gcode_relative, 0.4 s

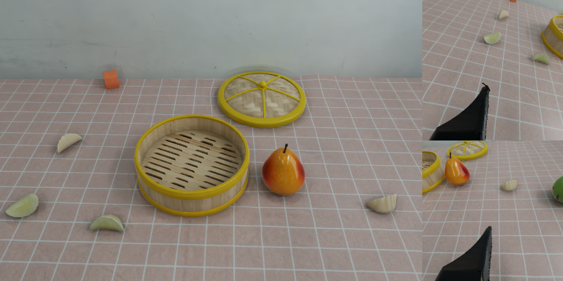R 171 -296 117, 88 2 -48, 0 -100 -4, 92. L 169 299 114, 86 0 -51, 10 -98 18, 92. Camera 5 12 532, 74 0 -68, -1 -100 -1

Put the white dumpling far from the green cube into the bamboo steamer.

T1 G91 G1 X17.4 Y44.9 Z-1.0 A-2.7 B15.9 C13.8 S73.3
T2 G91 G1 X42.4 Y3.0 Z-0.6 A2.5 B19.6 C-0.8 S73.4
